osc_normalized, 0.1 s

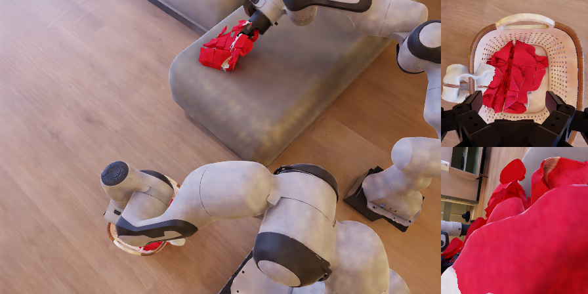R 738 -225 400, 15 85 -50, 16 -52 -84, 80. L 605 419 236, -5 10 -99, 96 26 -3, 85. Camera 284 387 1200, 27 -31 -91, -76 -65 0

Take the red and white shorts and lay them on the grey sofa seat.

[0.003, -0.001, 0.002, 0.000, 0.000, 0.000, -0.89, 0.000, -0.003, 0.000, 0.000, 0.000, 0.000, -1.00]
